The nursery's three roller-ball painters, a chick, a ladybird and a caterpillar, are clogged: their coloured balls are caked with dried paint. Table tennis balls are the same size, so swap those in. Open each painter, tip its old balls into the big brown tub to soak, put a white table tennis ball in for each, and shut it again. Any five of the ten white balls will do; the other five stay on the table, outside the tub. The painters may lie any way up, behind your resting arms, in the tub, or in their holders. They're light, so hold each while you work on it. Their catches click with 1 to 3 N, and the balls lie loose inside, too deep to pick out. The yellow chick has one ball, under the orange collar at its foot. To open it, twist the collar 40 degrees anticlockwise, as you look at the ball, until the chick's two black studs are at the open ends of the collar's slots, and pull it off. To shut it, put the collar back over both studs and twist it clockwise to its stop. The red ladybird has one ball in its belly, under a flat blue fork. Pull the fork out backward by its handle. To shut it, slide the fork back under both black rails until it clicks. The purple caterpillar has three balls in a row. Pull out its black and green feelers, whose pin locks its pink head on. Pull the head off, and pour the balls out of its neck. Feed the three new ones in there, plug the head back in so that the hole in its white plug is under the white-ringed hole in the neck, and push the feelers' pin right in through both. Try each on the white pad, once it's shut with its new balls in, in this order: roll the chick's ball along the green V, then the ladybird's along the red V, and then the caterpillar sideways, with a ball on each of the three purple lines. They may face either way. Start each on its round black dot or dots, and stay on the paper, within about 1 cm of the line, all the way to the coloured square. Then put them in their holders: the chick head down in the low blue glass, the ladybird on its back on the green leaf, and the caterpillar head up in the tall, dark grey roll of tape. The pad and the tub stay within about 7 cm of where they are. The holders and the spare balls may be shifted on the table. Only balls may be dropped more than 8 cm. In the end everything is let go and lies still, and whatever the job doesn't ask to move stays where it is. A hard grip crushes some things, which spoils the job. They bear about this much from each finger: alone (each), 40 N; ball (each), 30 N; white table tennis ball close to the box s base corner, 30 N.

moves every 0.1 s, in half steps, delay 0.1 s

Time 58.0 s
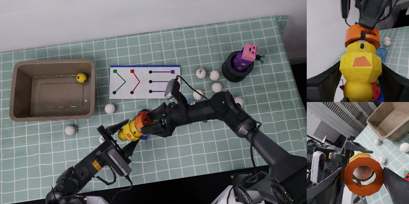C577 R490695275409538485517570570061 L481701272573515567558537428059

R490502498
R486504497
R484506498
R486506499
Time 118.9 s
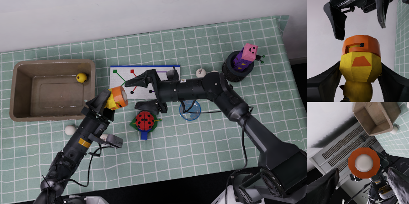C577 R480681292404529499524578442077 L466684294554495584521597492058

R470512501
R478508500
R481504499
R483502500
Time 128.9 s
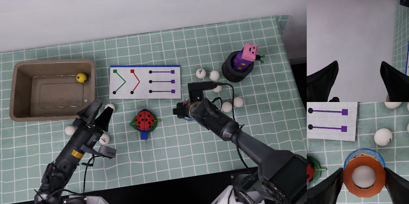C577 R531732293495597524600503508061 L462684286555494583522597492074

R502502501
hold
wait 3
R500500500500500500517
R500500500500500500517
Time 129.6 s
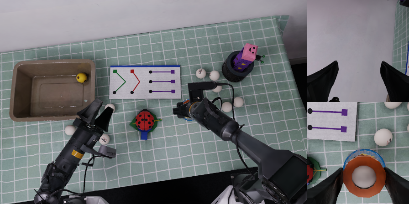C577 R531732293495597524600503507066 L462684286555494583522597492074

R501500498500500500511
hold
R501474492
R501448486
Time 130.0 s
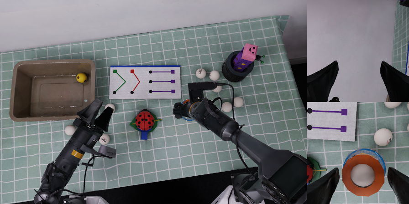C577 R531732293495597524600503507077 L462684286555494583522597492074

R498434478501488496500
R493430476503478493500
R486446475503466486500
R484462476504460484500
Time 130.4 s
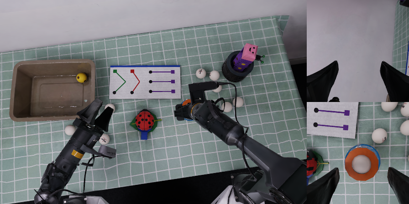C577 R531724290497597524599499515077 L462684286555494583522597492074

R486472481506456481500
R487476484506454479500
R488478487508452480500
R487482489508452480500
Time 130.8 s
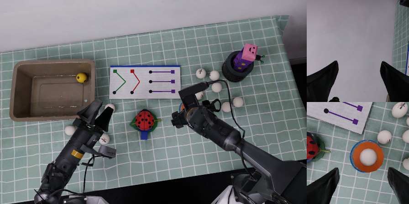C577 R528722287501597526591489539077 L462684286555494583522597492074

R487484490508454480500
R488486491506454479500
R488488491507454477500
R488490493507454477500
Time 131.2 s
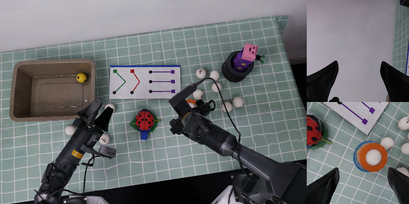C577 R526721286504595530577478560077 L462684286555494583522597492074

R485492494506456474500
R486496497506456474500
R486496499507456473500
R486498499507456473500
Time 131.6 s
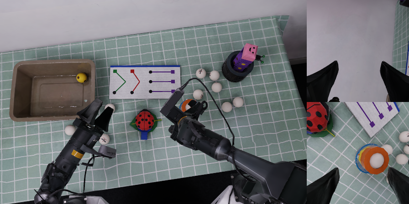C577 R524721285508594534556468576077 L462684286555494583522597492074

R485498500507456473500
R485500500505458472500
R484500502505458472500
R483502504505458472500
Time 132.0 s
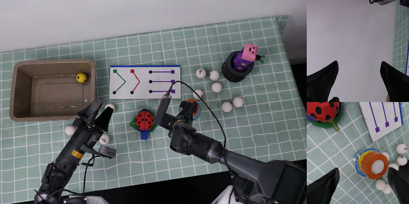C577 R521722285513591538531460586077 L462684286555494583522597492074

R483502506506460470500
R483504506506460470500
R481504505506460470500
R480506507504460469500
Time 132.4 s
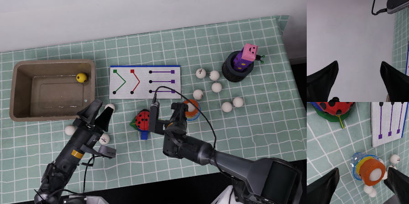C577 R518725285518588543504455589077 L462684286555494583522597492074

R480506507504460467500
R478506506504460467500
R478506506504460467500
R476506506504460469500
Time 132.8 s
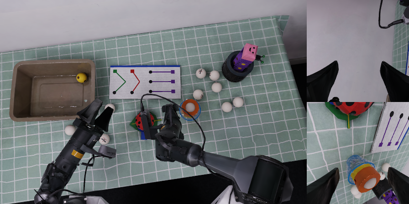C577 R515727286522585549476456587077 L462684286555494583522597492074

R474504505504460469500
R471504503502460468500
R470502501502460468500
R468502498501460470500
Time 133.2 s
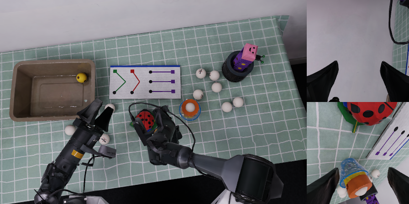C577 R510730286524581554451462578077 L462684286555494583522597492074

R468500494501460470500
R467498491500458472500
R464494488500458472500
R463490485500458472500
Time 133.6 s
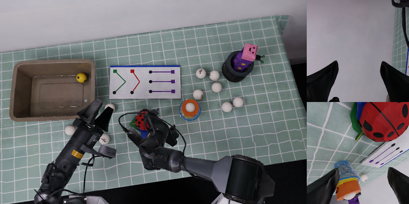C577 R504732285522578558429473565077 L462684286555494583522597492074

R460488482501458475500
R459486477501456475500
R460484476501456477500
R459482473499456476500
